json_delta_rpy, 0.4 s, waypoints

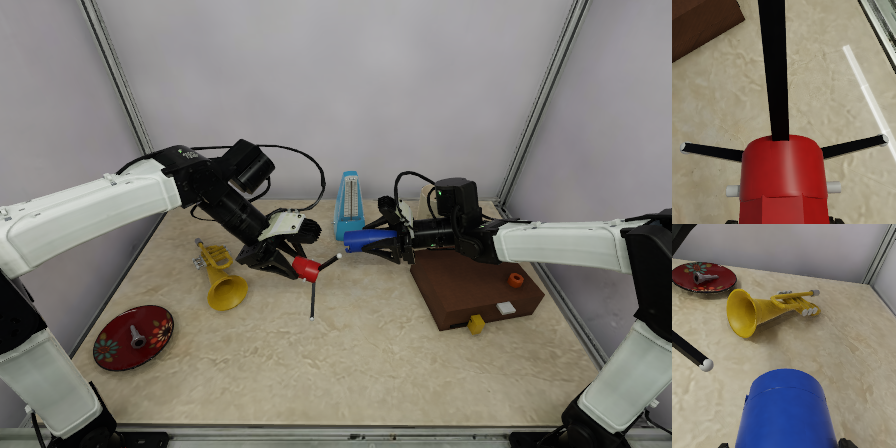R 326 -63 206, 16 95 -27, 97 -11 21, 47. L 230 80 232, -9 -64 -76, -95 29 -14, 34. Camera -170 7 659, 77 0 -64, 0 -100 0

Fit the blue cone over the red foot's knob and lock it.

{"right": {"position": {"x": -27.0, "y": -18.3, "z": -21.4}, "rotation": {"roll": -16.8, "pitch": 13.7, "yaw": -12.3}, "grip": 0.02}, "left": {"position": {"x": -19.4, "y": -7.3, "z": -34.1}, "rotation": {"roll": 17.2, "pitch": -12.1, "yaw": -12.2}, "grip": 0.00}}
